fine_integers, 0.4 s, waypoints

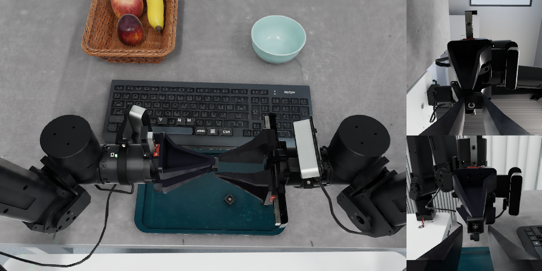R 175 -25 152, 1 100 -2, 100 -1 -4, 24. L 175 -1 160, 0 -100 0, 0 0 100, 14. Camera -33 5 623, 48 0 -87, -1 -100 0
17451,-2493,15248,-12469,-11918,-11817,2370,17520,-51,16006,15751,8,-55,1396

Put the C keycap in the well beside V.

17466,-2817,15385,-12444,-11971,-11894,2286,17751,550,15800,15817,-29,-82,724
